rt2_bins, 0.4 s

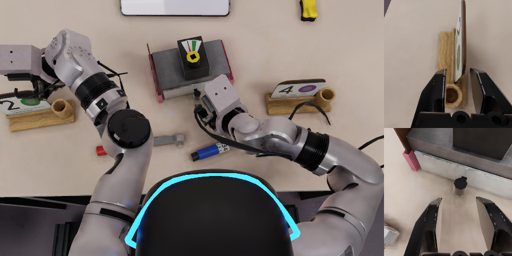R 316 -24 53, 66 45 -60, 56 -83 -1, 33. L 330 324 113, -11 69 -71, 99 14 -2, 24. Camera 62 15 671, 30 -1 -95, -4 -100 0

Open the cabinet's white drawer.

0 143 134 116 127 127 123 155 128 128 128 128 128 128 179
